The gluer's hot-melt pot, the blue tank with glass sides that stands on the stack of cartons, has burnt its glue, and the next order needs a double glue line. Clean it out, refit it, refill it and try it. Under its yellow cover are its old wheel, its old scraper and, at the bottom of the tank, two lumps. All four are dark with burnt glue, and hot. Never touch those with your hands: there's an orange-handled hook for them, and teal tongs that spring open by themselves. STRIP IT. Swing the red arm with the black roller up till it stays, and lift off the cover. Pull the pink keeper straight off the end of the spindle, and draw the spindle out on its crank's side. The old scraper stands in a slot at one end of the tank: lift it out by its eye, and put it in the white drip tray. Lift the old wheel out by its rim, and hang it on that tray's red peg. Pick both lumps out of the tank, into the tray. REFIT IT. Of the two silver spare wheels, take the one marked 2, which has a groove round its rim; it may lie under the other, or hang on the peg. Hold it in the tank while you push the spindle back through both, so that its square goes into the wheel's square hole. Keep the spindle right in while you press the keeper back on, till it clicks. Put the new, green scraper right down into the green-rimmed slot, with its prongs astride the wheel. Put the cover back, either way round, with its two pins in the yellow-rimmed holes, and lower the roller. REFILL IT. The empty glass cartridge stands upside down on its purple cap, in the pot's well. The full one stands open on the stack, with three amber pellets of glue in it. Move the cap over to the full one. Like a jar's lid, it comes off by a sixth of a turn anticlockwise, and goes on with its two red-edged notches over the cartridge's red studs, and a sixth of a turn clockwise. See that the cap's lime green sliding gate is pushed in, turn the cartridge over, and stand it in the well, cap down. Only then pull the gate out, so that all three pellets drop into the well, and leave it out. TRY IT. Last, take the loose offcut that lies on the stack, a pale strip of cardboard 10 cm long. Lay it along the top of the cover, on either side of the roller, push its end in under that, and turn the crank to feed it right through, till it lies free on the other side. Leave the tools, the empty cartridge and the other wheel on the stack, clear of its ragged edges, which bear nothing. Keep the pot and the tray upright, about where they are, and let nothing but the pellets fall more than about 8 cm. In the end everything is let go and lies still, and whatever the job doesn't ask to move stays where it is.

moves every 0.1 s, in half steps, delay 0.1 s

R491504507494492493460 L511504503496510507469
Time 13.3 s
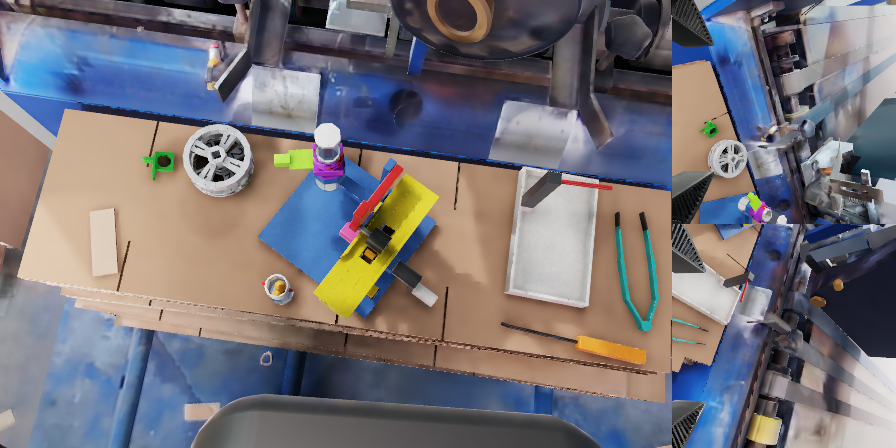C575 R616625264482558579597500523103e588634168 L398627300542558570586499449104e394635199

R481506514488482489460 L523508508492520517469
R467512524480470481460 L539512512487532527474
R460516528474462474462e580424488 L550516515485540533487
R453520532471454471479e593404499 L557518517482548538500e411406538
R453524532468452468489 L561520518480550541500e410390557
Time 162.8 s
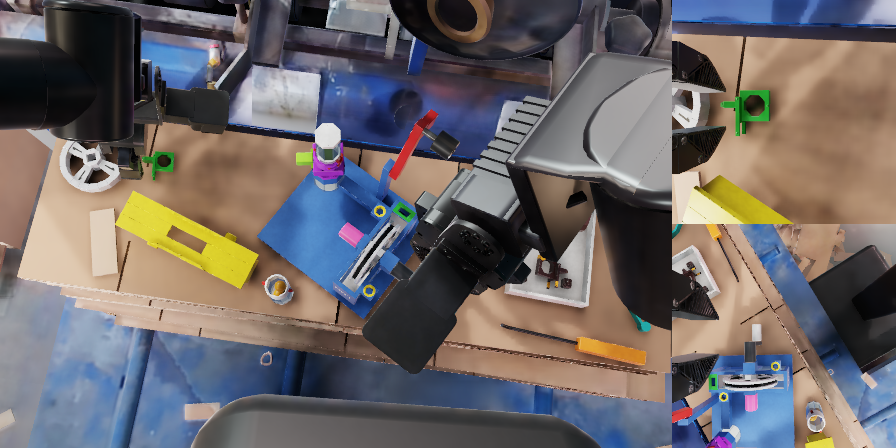C575 R526643276502600499418503557030e595539251 L417704330473596498504499400032e404584289

R508432498504454491500 L406482541496478524500
R502442501506442490500 L396502552494470531500
R500448500503438489500 L394516553493468535500
R500450500502440487500 L395520548493468535500
R498450501502440487500e489502512 L406522543492472531500
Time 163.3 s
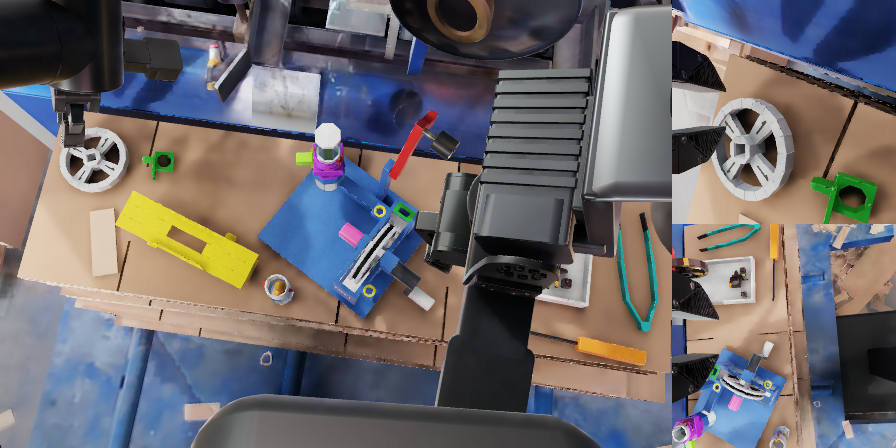C575 R528628276513599505401513507030e595536248 L390704343452586481533498406032e417594292

R496470501500464494500e496506509 L441518527496484522500
R496472499500464494500 L434516525500486523500
R499480496500472494500 L454512515500490515500
R494492502500492500500 L471508502501496510500e557596465
L496512493e526544480
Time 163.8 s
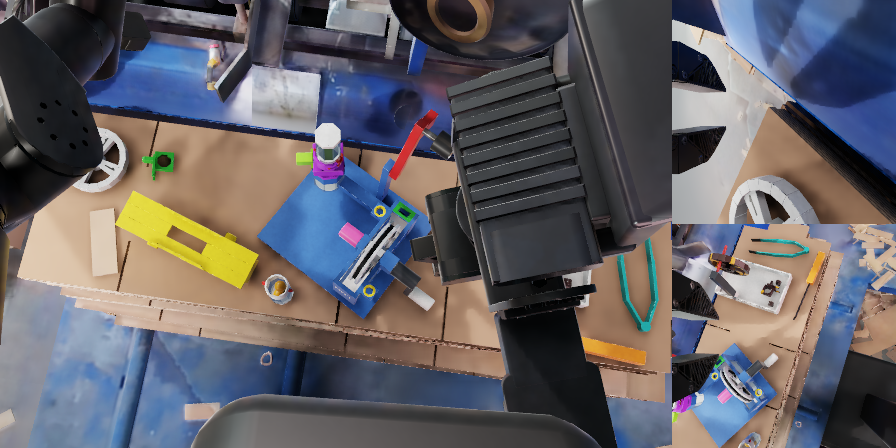C575 R527623276516598509402517486030e594535249 L381707346447581475543500410032e431613291

L490492509500506508500e510516491
L487484514500506508500
L499498504
hold
hold
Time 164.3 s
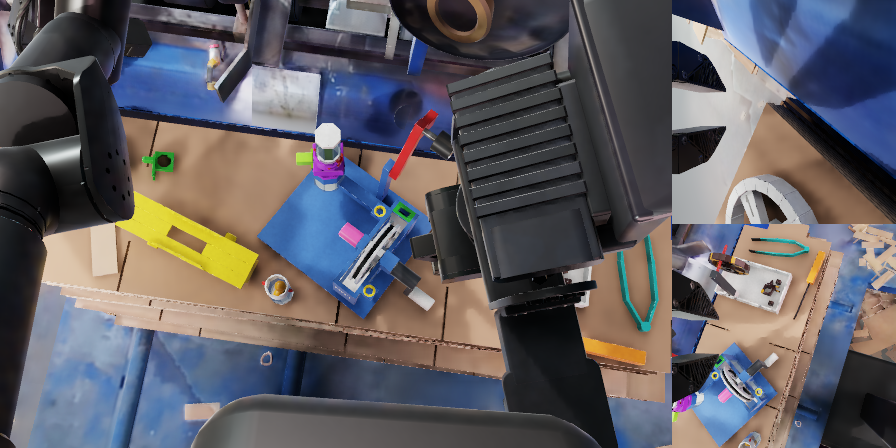C575 R527623276516598509402517486030e594535249 L379706347444579476541501409032e434617289

hold
hold
hold
hold
hold
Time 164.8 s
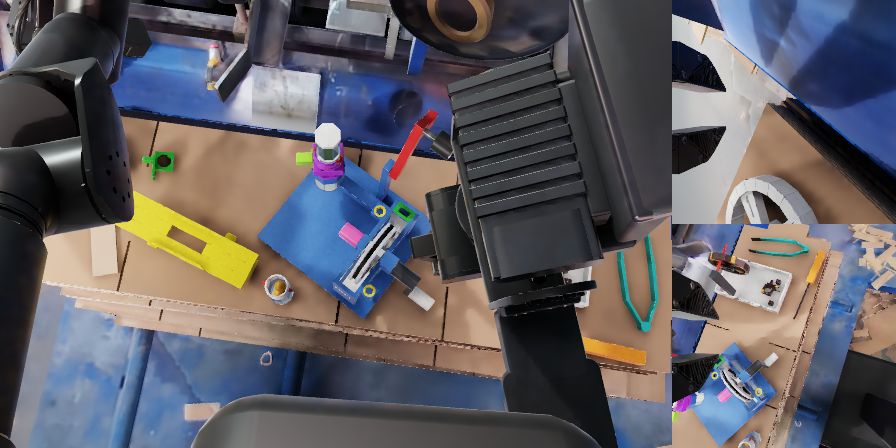C575 R527623276516598509402517486030e594535249 L379706347444579476541501409032e434614290

L507494496500500500488
L510488491500500500488
L512482492502500501491
L517468493e490414532
L526462489501500498500
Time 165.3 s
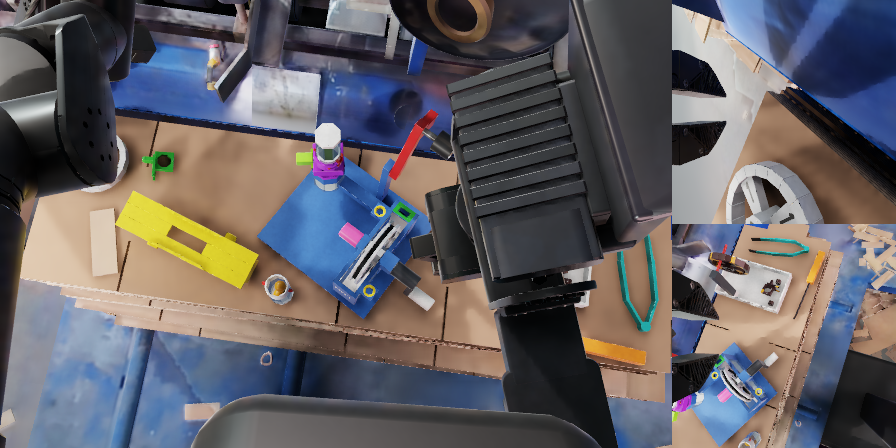C575 R527623276516598509402517486030e594535249 L382703344443578476541502409021e432600295

L535460476
L553454475502506491500
L570456474504512486500
L588466473504520478500
L602478477506528471500
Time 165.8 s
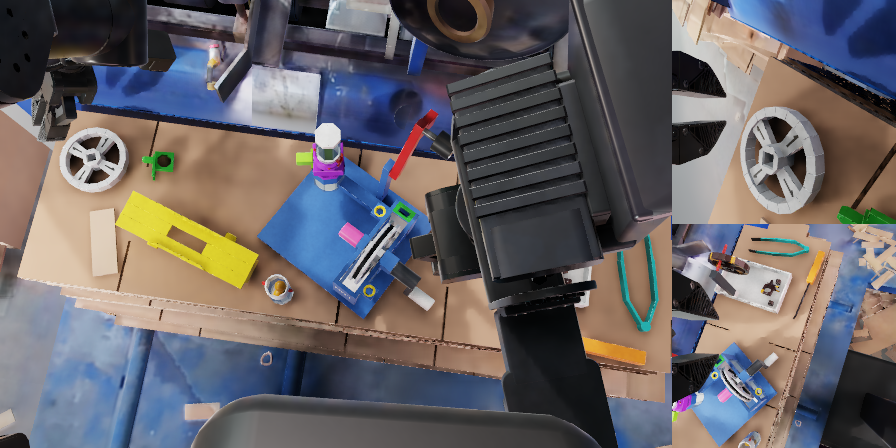C575 R527623276516598509402517486030e594535249 L399696336450585484529500404021e426578297

L610490477507530467500e438432480
L610496479505532465500e435452477
L596502481503528468500
L582502483504524472500
L557500490505516480500
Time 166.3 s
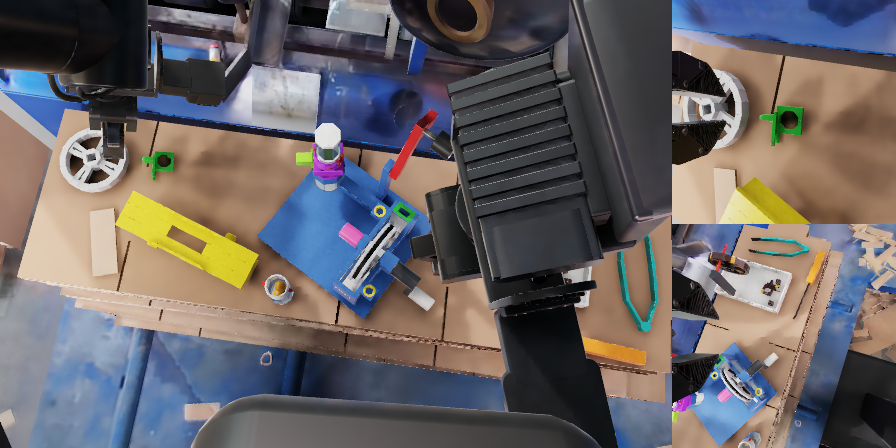C575 R527623276516598509402517486030e594535249 L421697331471596497505499400021e417567294

L540498493502512487500
L518498499502506493500
L507498502
L503498503
L503498503
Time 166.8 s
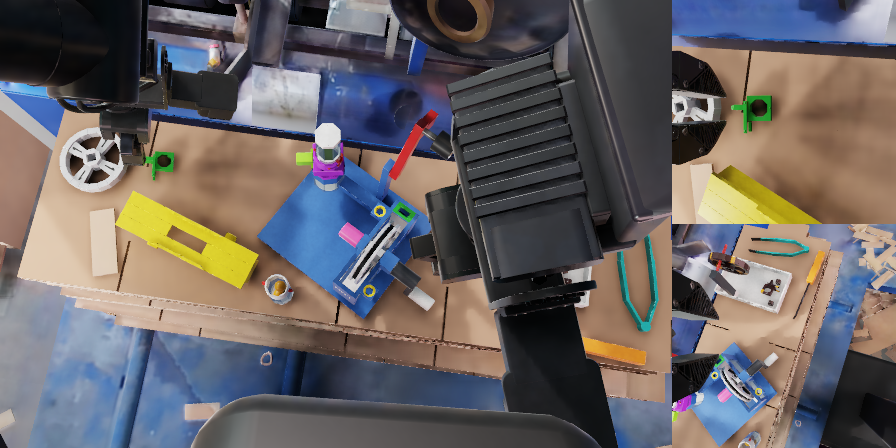C575 R527623276516598509402517486030e594535249 L426697330476597500500500400021e414566293

L501498504
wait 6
L498516501
L494530500
L488548495
L486560496
L492550494
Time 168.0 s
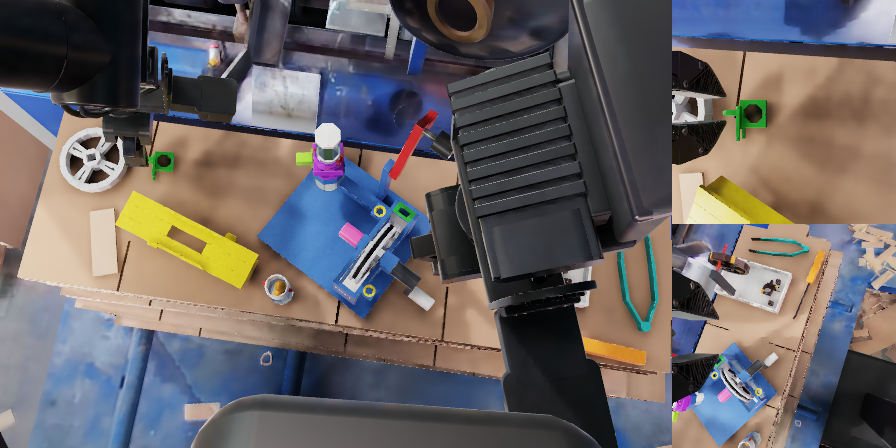C575 R527623276516598509402517486030e594535249 L425705332477597501500501400021e414570293

L498536492
L503518497
L501508496
hold
hold
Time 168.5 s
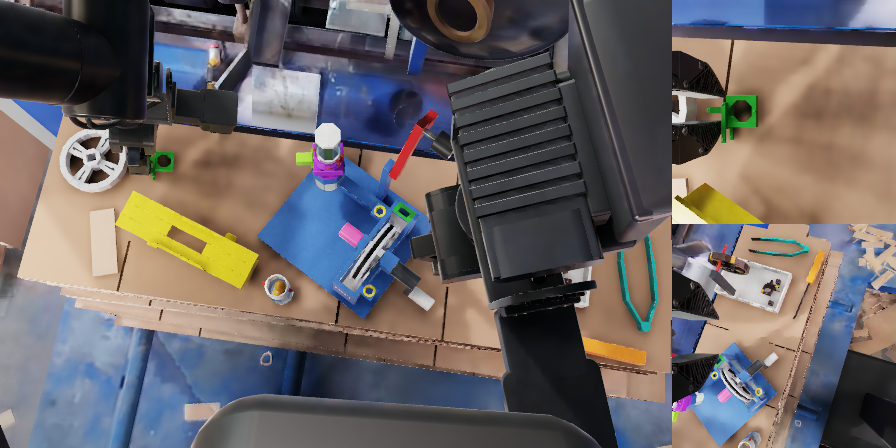C575 R527623276516598509402517486030e594536250 L424709331476597500500500400021e415575294

hold
R498516507501500504500 L499502498500502500479
R496532514502502508500 L499502498500504500479
R489562526502504516500 L499500496498502501488
R482584538503506524500
R457582537502508530500 L498482501
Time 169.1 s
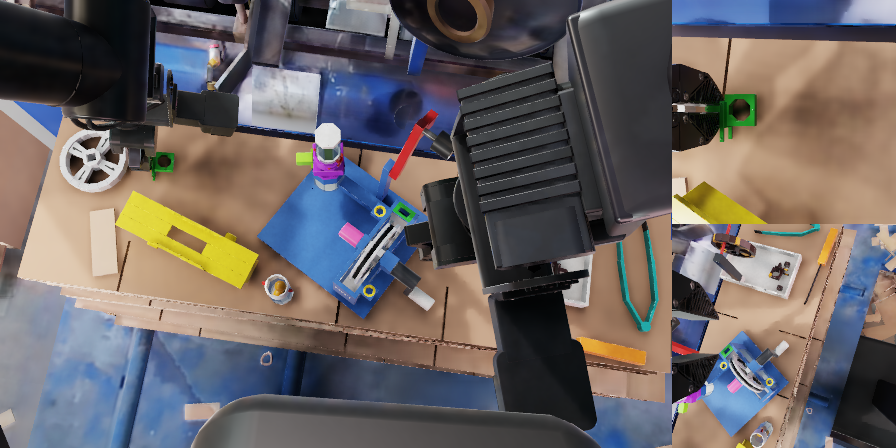C575 R522636284501599513401502489030e595542253 L425709330476597500499500400005e414572294

R429570535504508534500 L498462501
R409548532504508534500 L508436498501500496496
R401536526504508534500 L515422494501500489496
R413526525504506530500 L552428477503500466496
R428522516503504524500 L585440461503498445496
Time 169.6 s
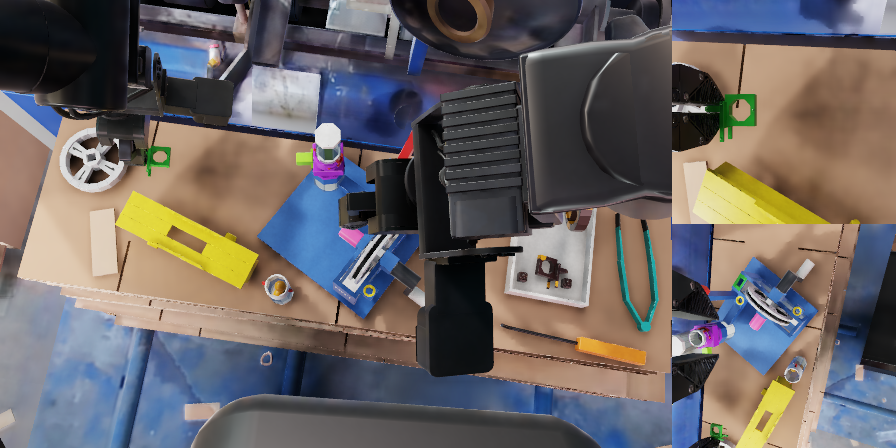C575 R501646291474595518403474495030e595552260 L430696327488599500498500400005e406566287

R449516512502504516500 L595446448502496435496e369506410
R467512507501502510500 L597448447502496433496e372534401
R483504505e500518508 L601448444501494431496
R495502504e503512503 L599448447502494433496
L598452443500496435496
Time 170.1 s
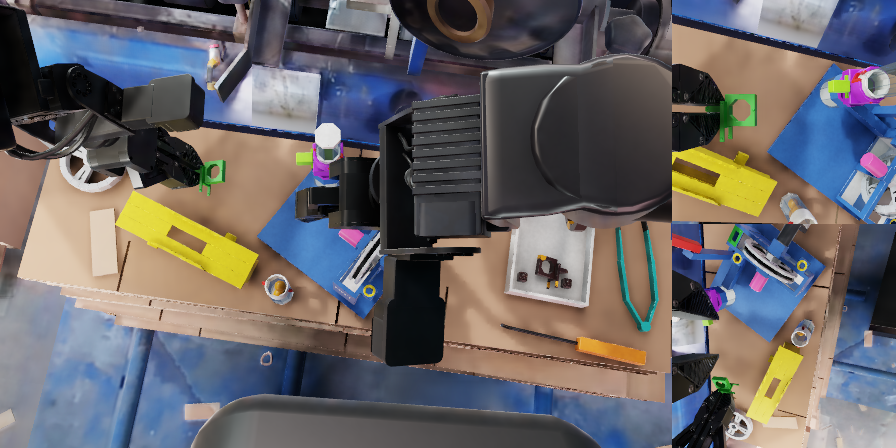C575 R493648293466592519406466496030e593557264 L460681312551586502501502400005e380572267

L598454443500496435496
L593456440498496436496
L590462437497498437496
L575472443497498447496
L561484445496500457496e519536530
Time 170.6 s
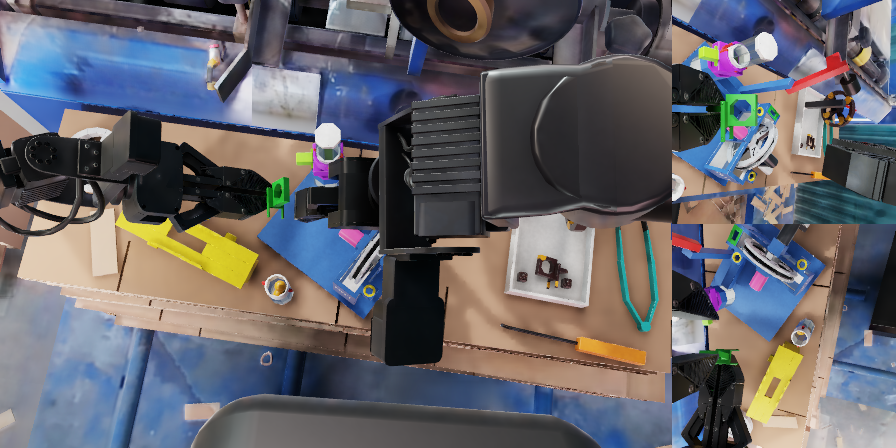C575 R493648293466592519406466496030e593558264 L482668301587549505505503400005e374583259

L546492458496502470496
L530500467495502481496
L515502481498500492496
L506504490
L503498495
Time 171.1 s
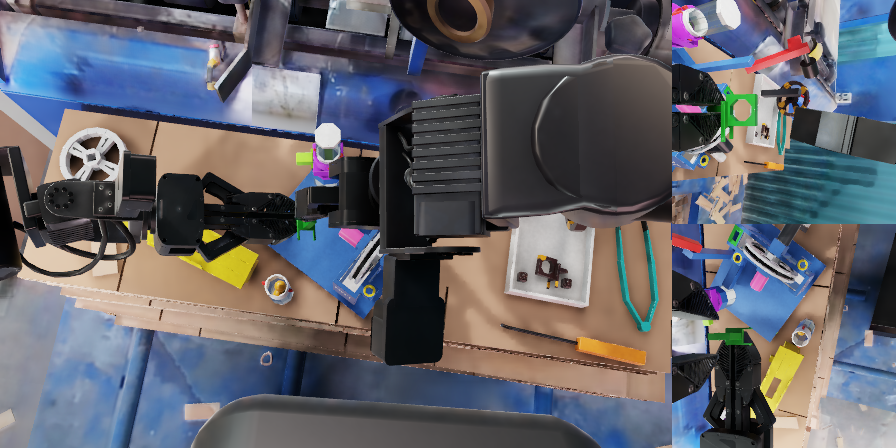C575 R493648293466592519406466496030e593558264 L489667295594535505505500400005e377587263

L501498498
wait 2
R494516502502500499500
R489532505504498499500
R482546501
R481550505
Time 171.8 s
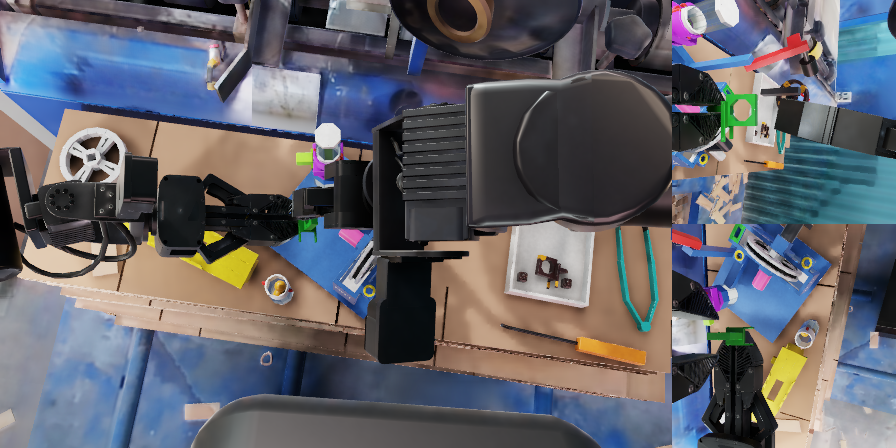C575 R491654296466592521406466495030e591560266 L489667295594535505505500400005e377587263

R484542502
R490532501
R494518500
R497508497
R497502497
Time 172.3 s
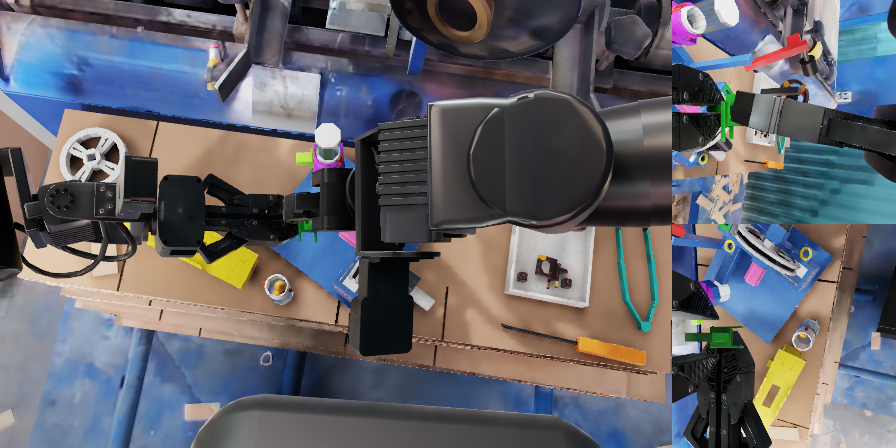C575 R489659296466592521406467495030e588563269 L489667295594535505505500400005e377587263

hold
R497500497
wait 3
R498502499502500499469
R498502499502500499469
R499502498500498500479
R498500499500498500493
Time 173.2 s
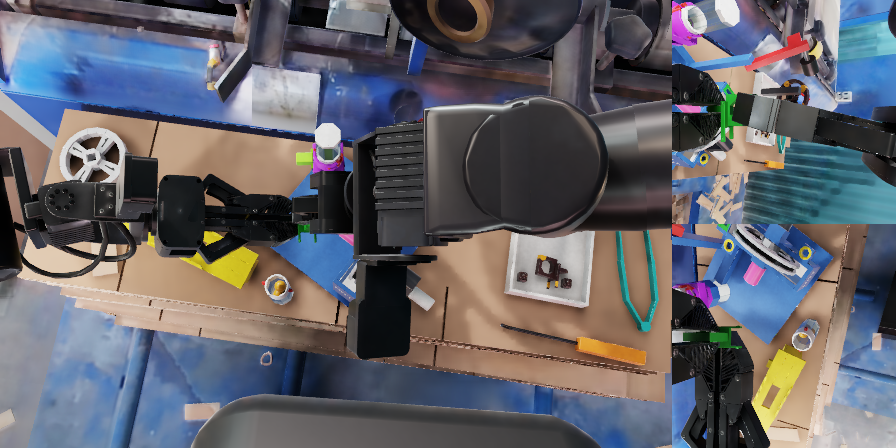C575 R489660296467592521406467494008e587563269 L489667295594535505505500400005e377587263

R498500499500500500493
R498500501500500500493
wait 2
L500500500499500498516
L500500500499500498516
L500500500500500500513
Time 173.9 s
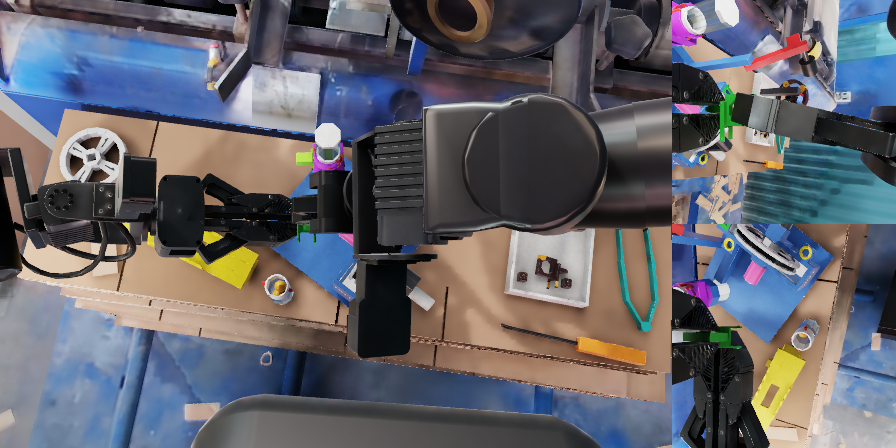C575 R489660296466592521406467494008e587563269 L489667295594534505505500400015e377588263

L500500500500500500506
hold
hold
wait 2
L483494499
L466488499
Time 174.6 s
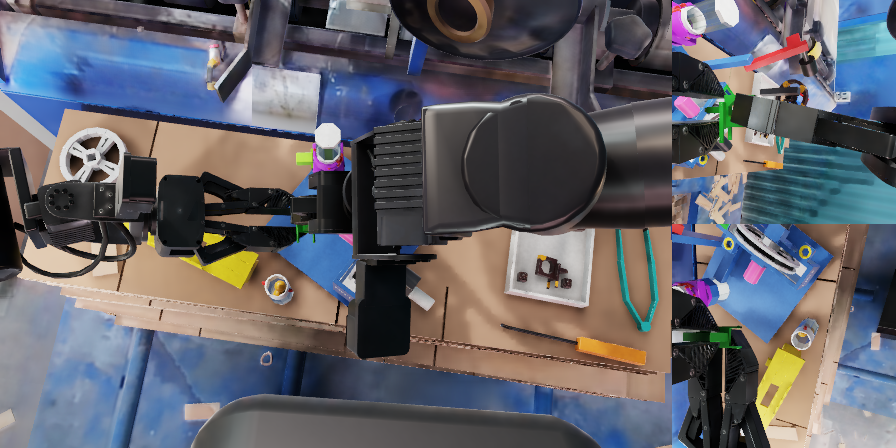C575 R489660296466592521406467494008e587563269 L487666294594534504504500400020e376587261

L448492508503508510500
L438500516507516519500
R513504502501510496493 L460518536513526530500
R526510505502520491493 L484538546515534539500
R547520503503534481493 L499544546518542543500
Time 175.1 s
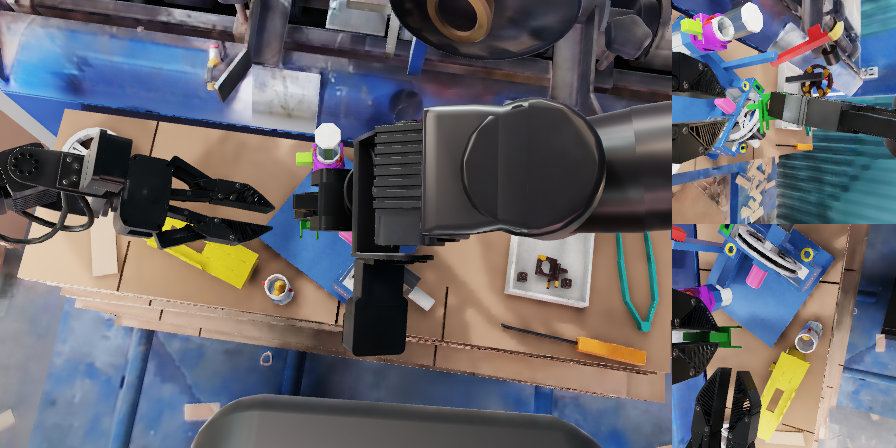C575 R492661297471593524405470501008e586564270 L478670298584553489484504401020e377583262

R564528507503548474493 L497548542516544543500
R567532502503552472493 L495550541515544546500
R571536503501554473493 L497548540517544545500
R569536501501552473493 L500542535515538537500e577484566
R569534503503552472493 L500536529511532532500e568494549
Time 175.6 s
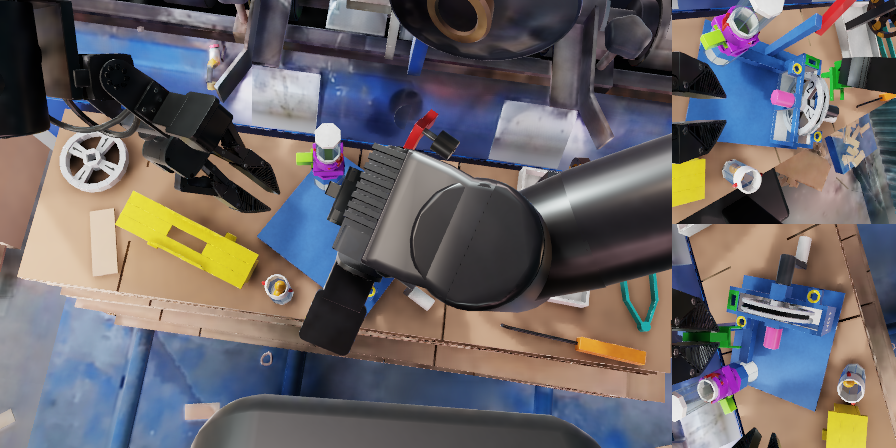C575 R511668301510594532413493548008e579567274 L476682308550582472447504415020e394574282

R549546511499534484493 L499528519507520523500
R532560518495514495493e509554504 L502518514504514515500
R523552516494506502493e526550497 L498512507502506508500
R517540508493504504493 L499506502
R504518505 L496504501
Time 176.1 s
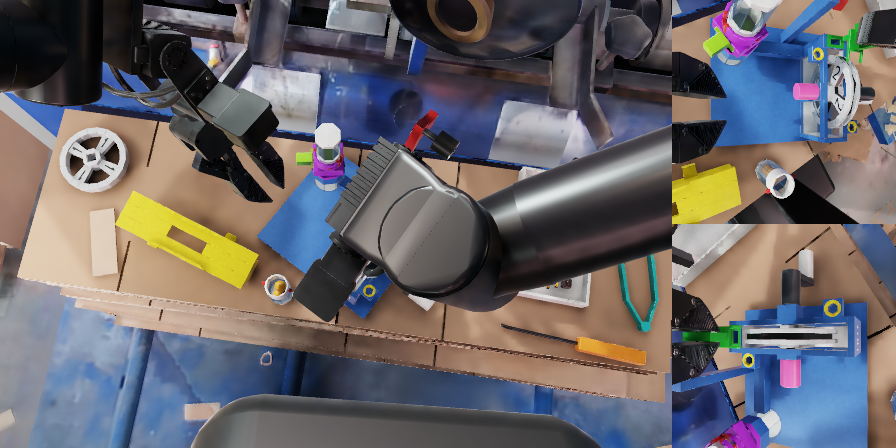C575 R519680304521594526421500562008e576575276 L476686311537588470438500422020e403573288

R501504504 L496502501
L496502501
hold
hold
R501502502
R501504502498500501493
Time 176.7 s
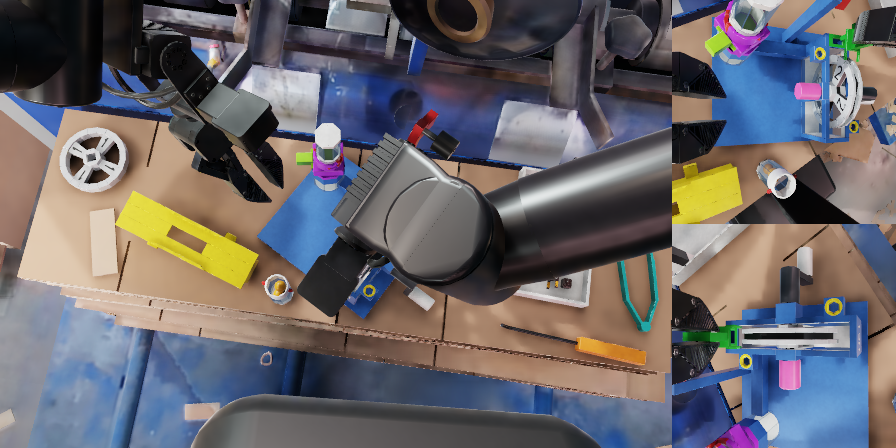C575 R520680304520594526422500562008e577577276 L476687311537588471438500422020e403574288

R502504501496500501493
R502504501
R502504501
R500504500
R500506500e508516498
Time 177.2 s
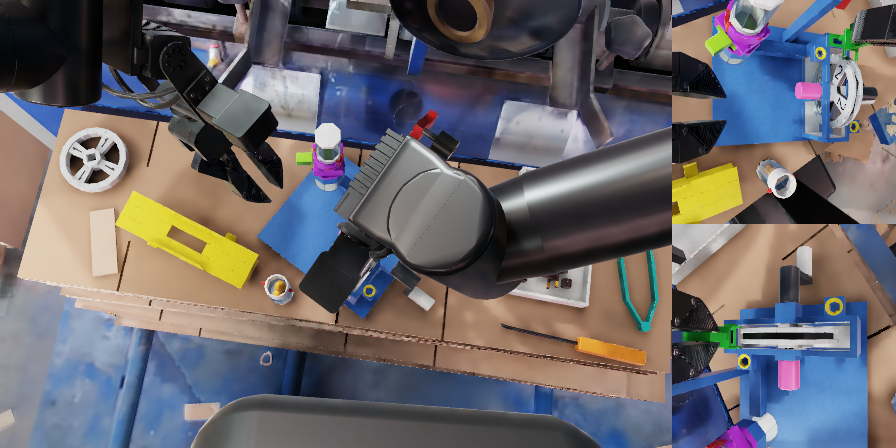C575 R520682305520595524421500562008e578578276 L476687311537588471438500422020e403574288

R500506500e510520497
R501508496
R501504498
R502504501
R501504502
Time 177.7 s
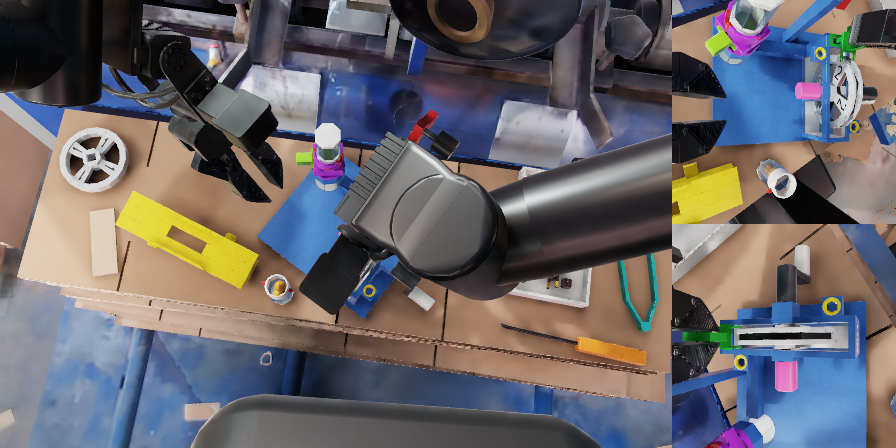C575 R520683304520595524422501562008e578580275 L476687311537588471438500422020e403573288

hold
R500504500
R501506502498498501493e509514495
R501506502e511516495
R502506499
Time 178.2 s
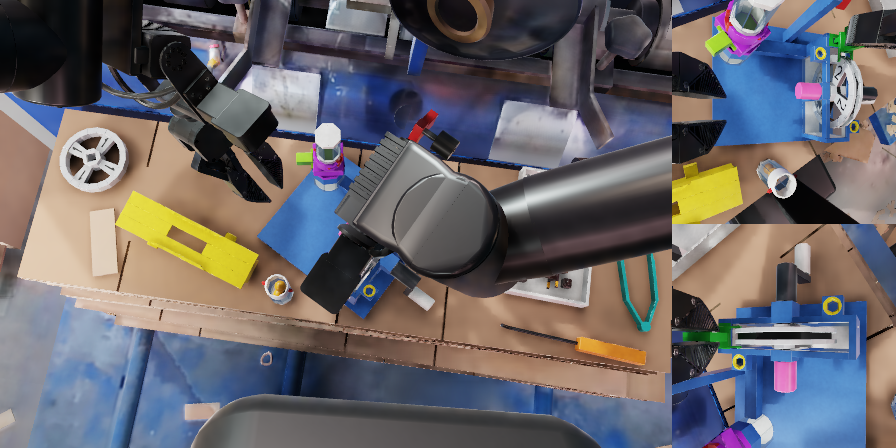C575 R520684305519595523421501561008e579582275 L476687311537588471438500422020e403573288

R500504500
R502504501498500501493
R500504500
R500504500
R500504500497500503493
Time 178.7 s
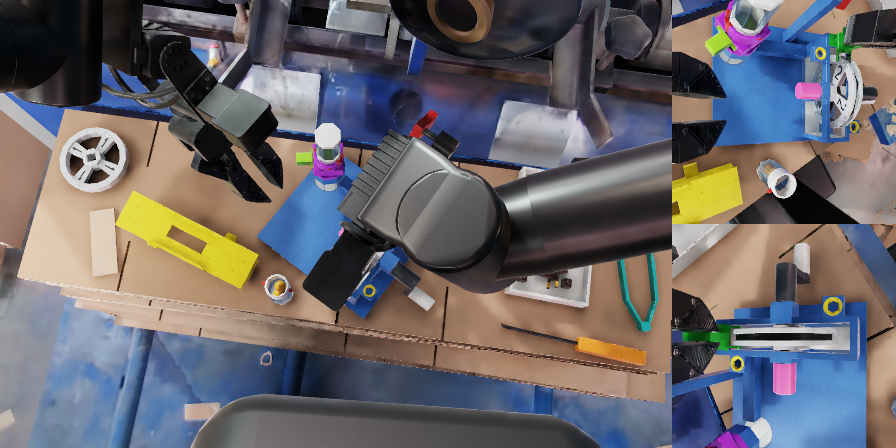C575 R520685305519596522421501561008e581583274 L476687311537588471438500422020e403573288

R501504502493500506493
R502504501491502507493
R502504501493502506493
R501504502493500506493e520514490
R500504500491500507493e518514491
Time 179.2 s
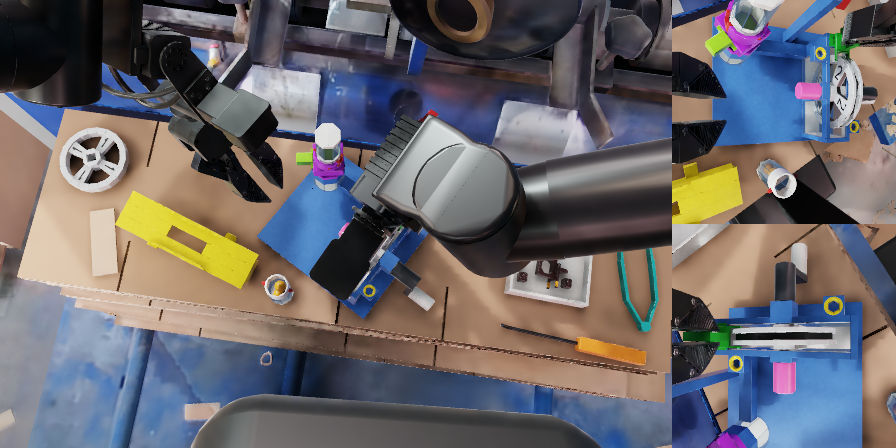C575 R520686305514598517421501561008e583584273 L476687311537588471438500422020e403573288

R500504500495500504493
R500504500
R500506500
R500506500
R499506498
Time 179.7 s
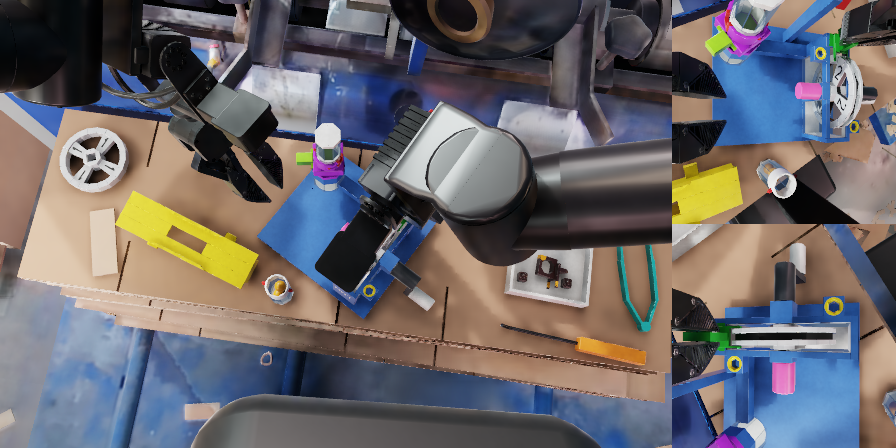C575 R521687305513598514421501561008e585586272 L476687311537588471438500422020e403573288

R500506500
R500504500
hold
R500500500
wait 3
R500500500500500500519 L494500493504512499540
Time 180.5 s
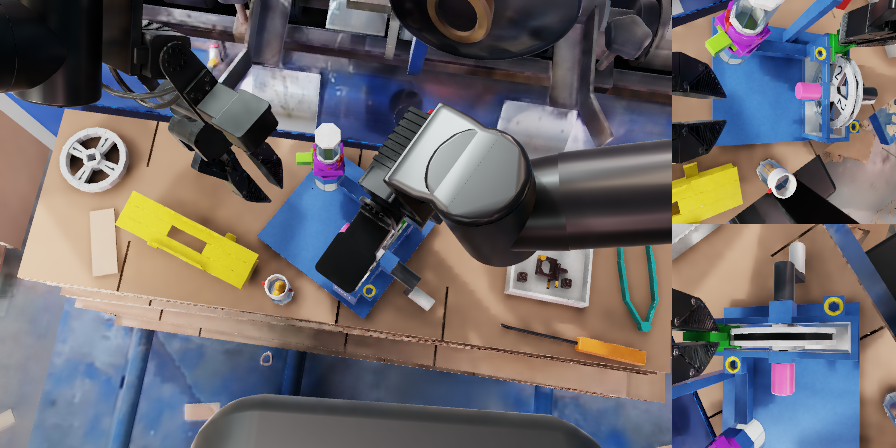C575 R521688305512598514421501561009e585585272 L475687311536588471436501423025e403573288

R500500500500500500519 L490500486506524498540
R497480497500500500515 L483500476510540497540
R494460493500500500506 L475500470513552496525
R504446484494516510500 L473500464513558496513
R514446475489532520500 L473500464515560496506
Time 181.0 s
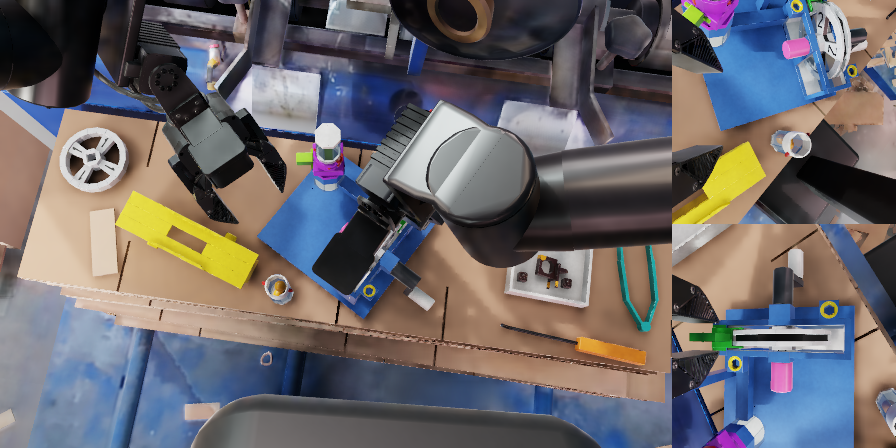C575 R521680302509599510426500567025e591585268 L469687303525591467410510458071e403573288

R527462470485544529500 L475498463515562496500e498502499
R531480462483550534500 L474498460515562496500e495502497
R537490461481554535500 L478498460515562494500
R535490461479554535500 L476496459513562494500
R537490461479554537500 L478494465515562494500
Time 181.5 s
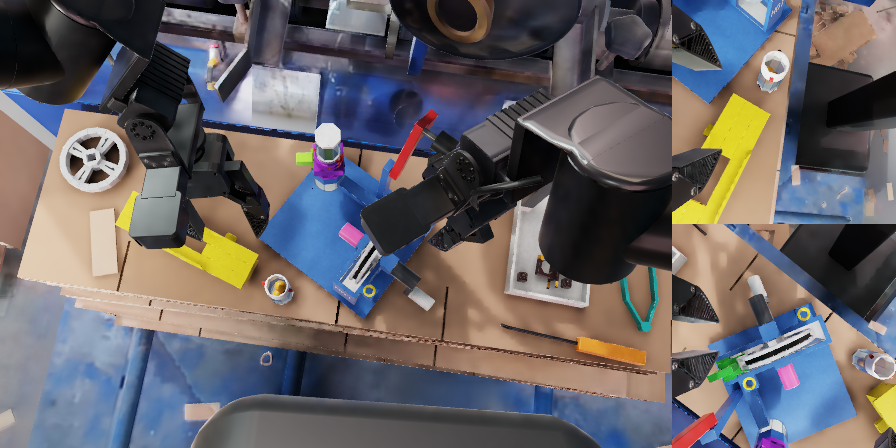C575 R529675292479598495465497594025e609590251 L461688293510595471403516517072e402572288

R537490462481554537500 L478496465515562494500
R539490462481554535500 L479496471515562494500
R539490462480554533500 L481498478515562494500
R540486464482558530500 L484498488515562494500
R541484468484560525500 L484500496515562494500
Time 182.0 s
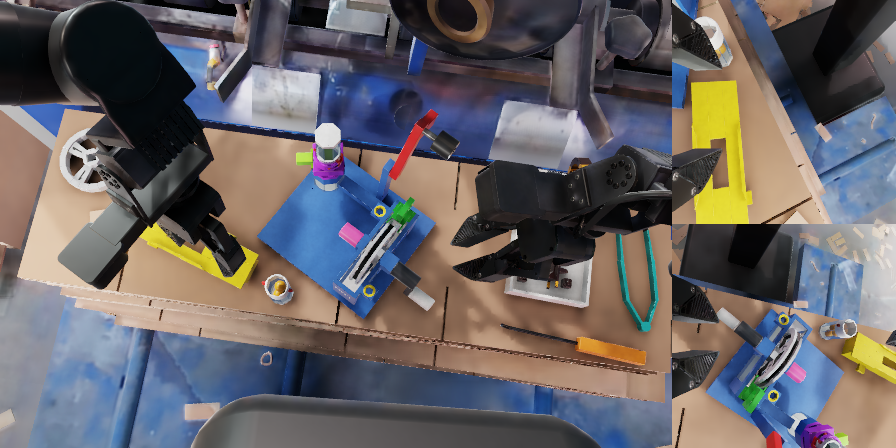C575 R536673284450587497510509599025e622592229 L454688289501598481426514565072e401571287

R535470478493560510500 L485502504515562494500
R529458485499562496500 L486502508515562496500
R518450499508550485500 L486504508515562496500
R517450510512538478500 L486504508513562494500
R511448518520528476500 L484504509513562496500
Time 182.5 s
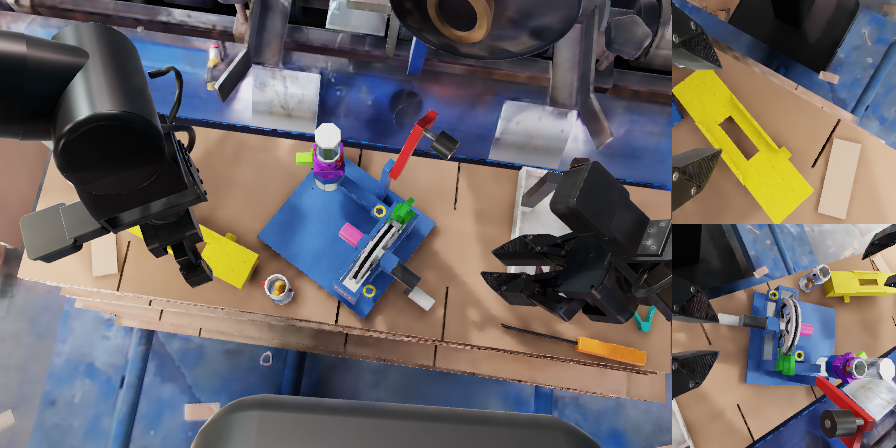C575 R543664281458588522558507581025e626586216 L450690292499600496476504597072e398570285

R509448524523522473500 L482502509515562496500
R509450531531512468500 L481504505513562496500e460494468
R510450541540502464500 L481504505515560496500
R508458537540494466500 L482504501511550495500
R505468534537488469500 L481504499508540498500
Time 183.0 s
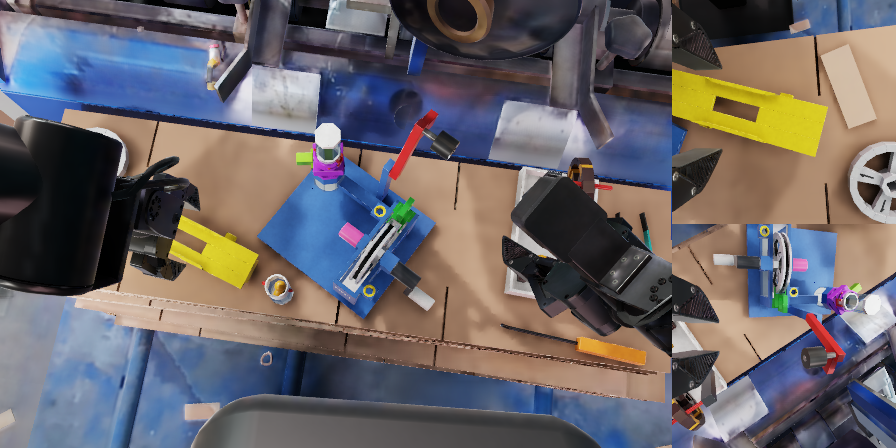C575 R547652290488584553562465570025e624585226 L446691296506599509531489594072e391568279

R504480522525490478500 L483502507508528500500
R499486513515492485500 L487502504506522500500
R502492506508496491500 L492500502504512499500
L494498500
Le507490504
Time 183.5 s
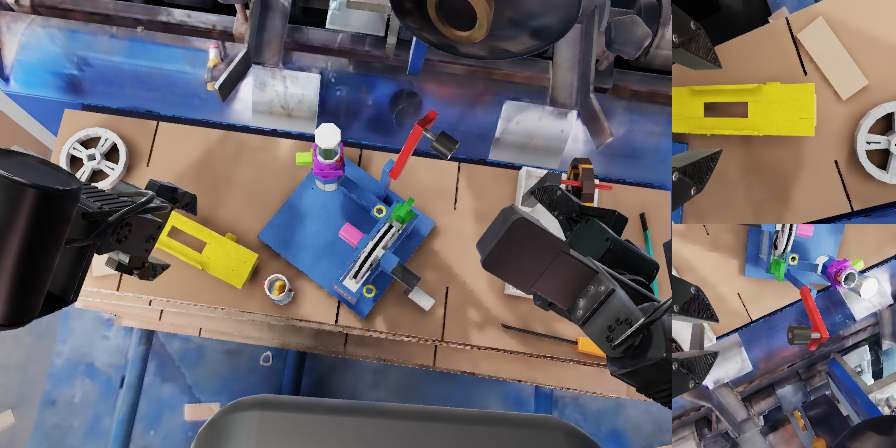C575 R548649294495577563554449567025e622586232 L444692297509599513546484587072e389564276

Le508492506
L499500504
hold
hold
hold
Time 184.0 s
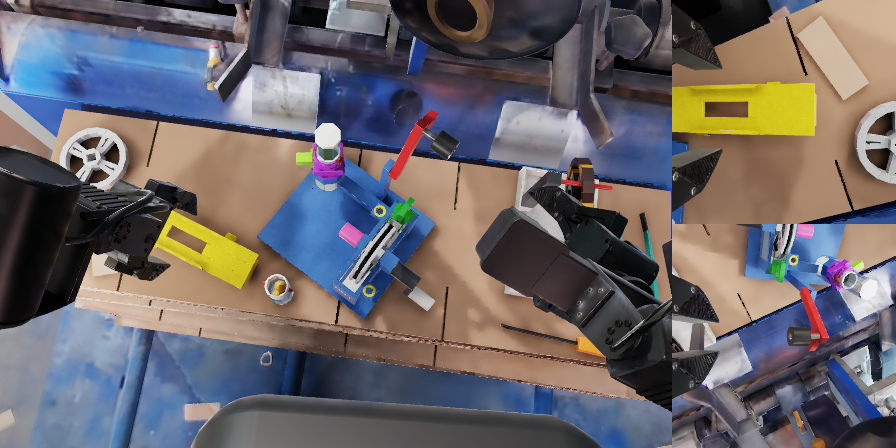C575 R548649294495577563553449567025e622586232 L444692297509599514546484587072e390565277

hold
L501518502
L503536503
L506548500
L508552500
L505546496
L503536495
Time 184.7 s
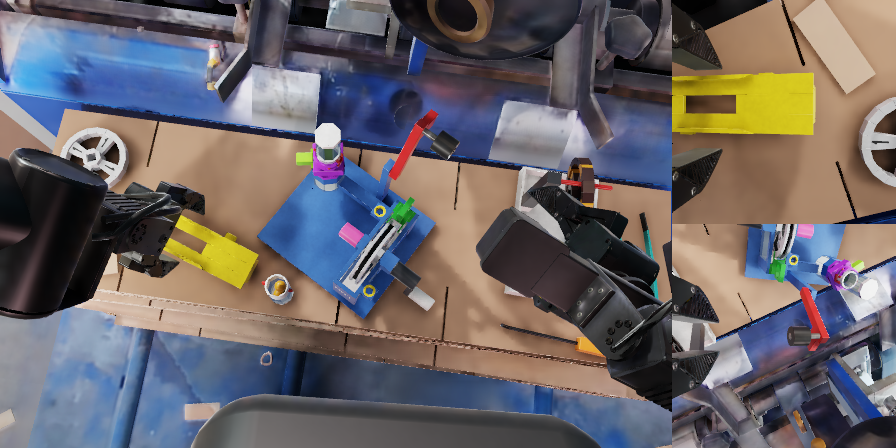C575 R548649294495577563553449567025e622585232 L445702299509599514546484587072e393569281

L503520495e516508514
L503506497e511500509
hold
hold
hold
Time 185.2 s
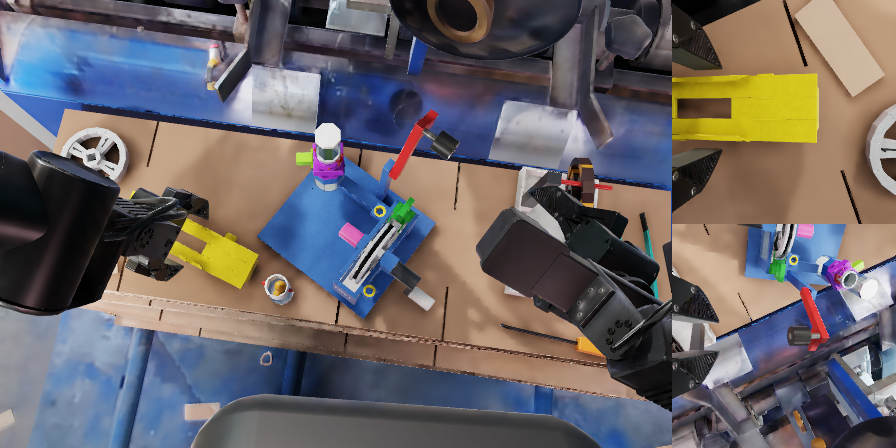C575 R548649294495577563553449567025e622585232 L445704299509599513546484587072e395571283

L499500498498502501470
L501500498498502501470
L501500502501500502477
L500500500500500500489
L502480499500502500489
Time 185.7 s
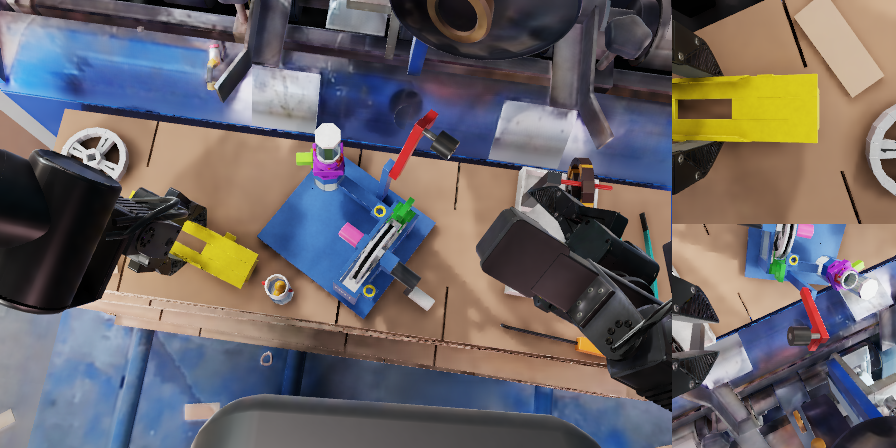C575 R548649294495577563553449567025e622585232 L445704299508599513547485587054e395569282

L499460498500500500489
L503438503
L501426504
L528422504501482498490
L552422502499466496490
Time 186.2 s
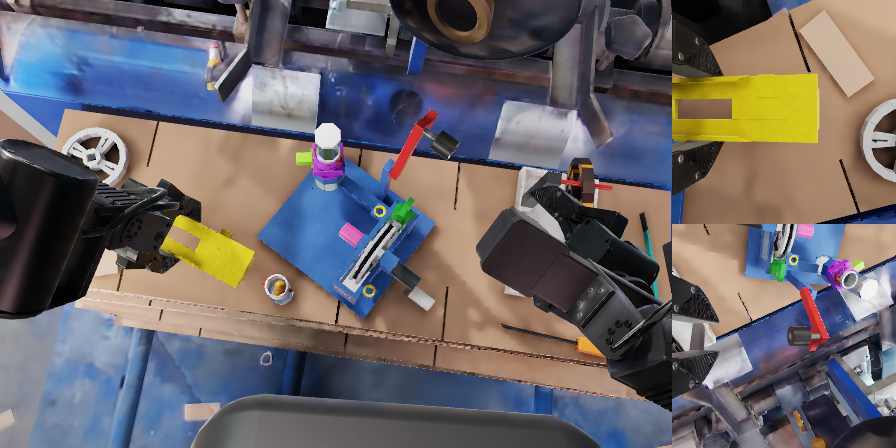C575 R548649294495577563553449567025e622585232 L446690297507599512541486590054e394563280

L580434498498464494490e533502528
L585448492498460494490e554506543
L591458493496456495490
L593462490494454493490
L601464490494448493490
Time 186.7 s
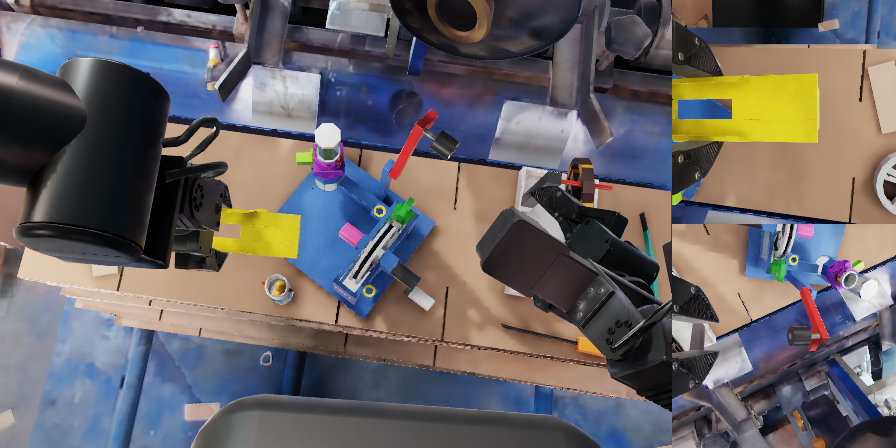C575 R548649294495577563553449567025e622585232 L466676294507599511500489599054e404563287

L606468491496444495490
L607476490495442495490
L609484488495440495490
L608494486495438495490
L605504483492440494490
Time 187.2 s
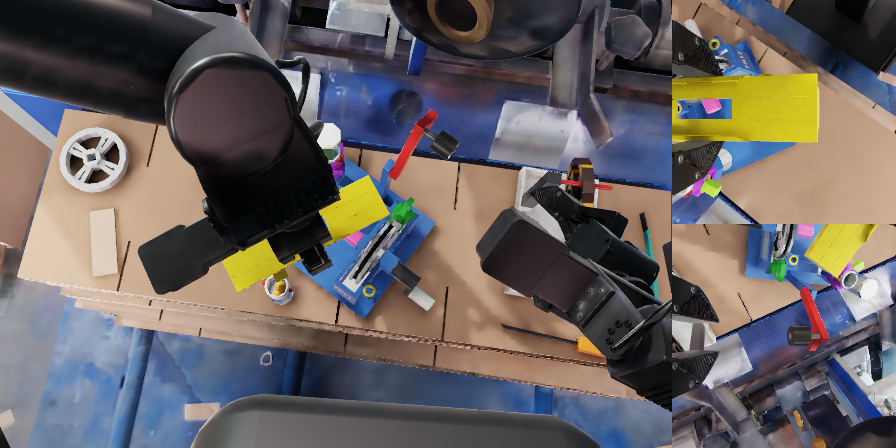C575 R548649294495577563553449567025e622585232 L494670291506599510444495583054e423562294

L594512486495450495490
L582518489495458495490
L551538496495478497490
L524554506
L509550504
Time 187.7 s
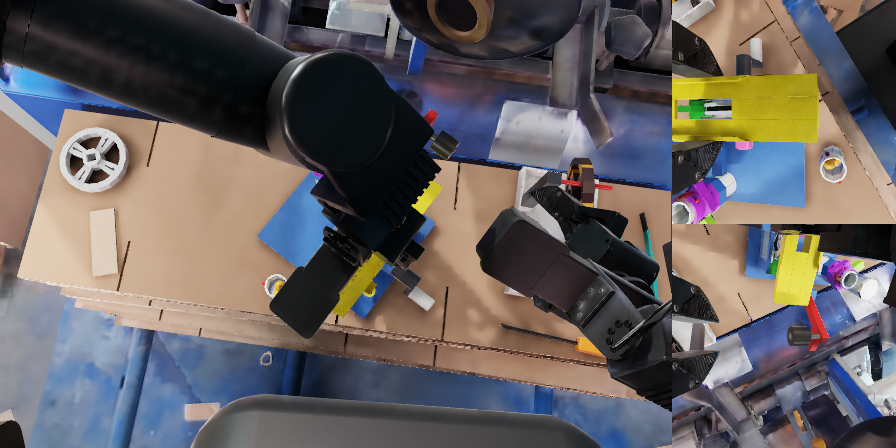C575 R548649294495577563553449567025e622585232 L510678292507599509422500563054e435568298

L504540499e506542507
L503522495e499530504
L502510491
L503500497
L504498499
